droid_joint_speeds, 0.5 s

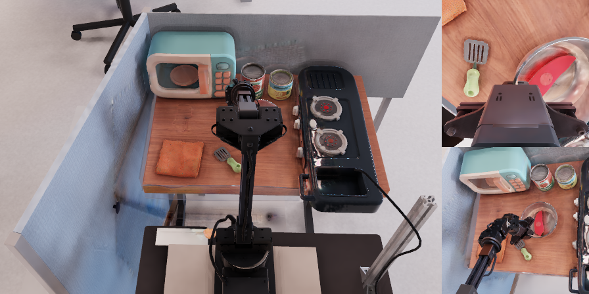R joints 1 9 25 -5 49 -50, 308 -11 73, 10 -8 -99, 79 -61 13, 8. Camera -366 38 889, 61 1 -79, 1 -100 0

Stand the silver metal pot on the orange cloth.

[0.97, -0.14, 0.25, -0.05, -0.04, 0.46, 1.00]
